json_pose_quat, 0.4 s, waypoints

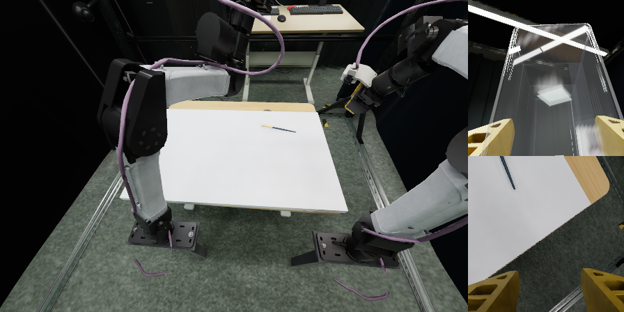R 404 -301 212, 44 24 -87, 82 -51 27, 45. L 421 32 539, 47 -25 85, -45 -89 -2, 59. Camera -87 34 563, 58 8 -81, 8 -100 -4
{"right": {"position": [0.404, -0.301, 0.212], "rotation": [0.011, 0.831, 0.494, 0.256], "gripper": 0.045}, "left": {"position": [0.421, 0.032, 0.539], "rotation": [0.221, 0.268, -0.073, 0.935], "gripper": 0.059}}

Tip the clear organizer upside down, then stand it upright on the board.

{"right": {"rotation": [0.011, 0.831, 0.493, 0.256]}, "left": {"position": [0.417, 0.042, 0.555], "rotation": [0.220, 0.254, -0.060, 0.940], "gripper": 0.049}}
